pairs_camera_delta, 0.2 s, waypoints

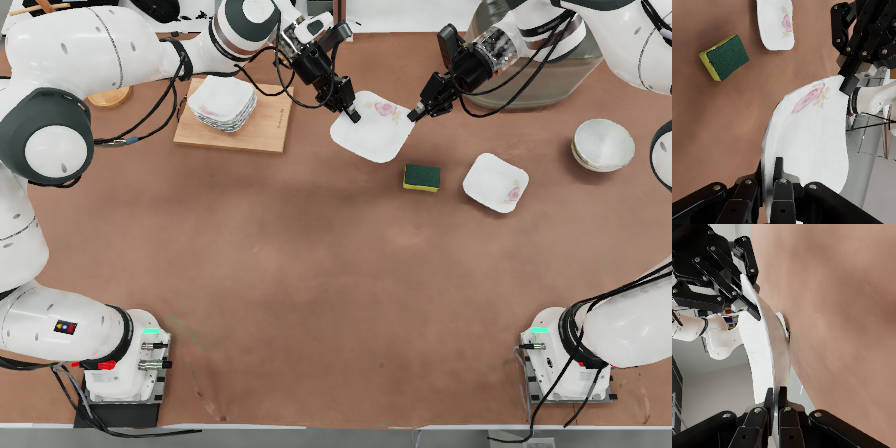R 169 -232 862, -77 61 17, 39 25 88, 7. L 38 -237 888, 63 69 35, 44 5 -90, 10. Camera 1032, -1 -36 -93

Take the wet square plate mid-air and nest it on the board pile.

R: position x=-1 y=+0 z=+0 rotation rx=+0.0 ry=+0.1 rz=+0.0 grip=+23 | L: position x=+2 y=+0 z=-1 grip=-10
